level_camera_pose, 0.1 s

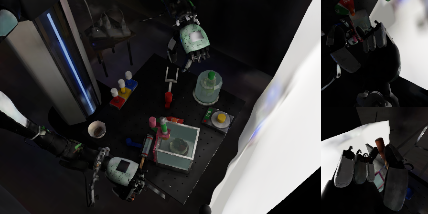R -92 876 180, 41 91 6, -89 39 23, 16, tips 42 94 67, 44 51 72, 24 75 5, 38 75 -8, 53 71 -22. L 66 726 591, -52 77 -37, 58 0 -81, 36, tips 21 -104 76, 22 -42 77, 16 -73 12, 32 -74 0, 49 -73 -10. Camera 902, 0 87 50, 100 0 0
R477719295541591506411539523016t500500500i500500500m500500500r500500500l500500500 L517681398448577463558500419036t500500500i500500500m500500500r500500500l500500500

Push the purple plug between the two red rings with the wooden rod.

R478719298541591506411539524000 L517681398448577463558500419041t500501500
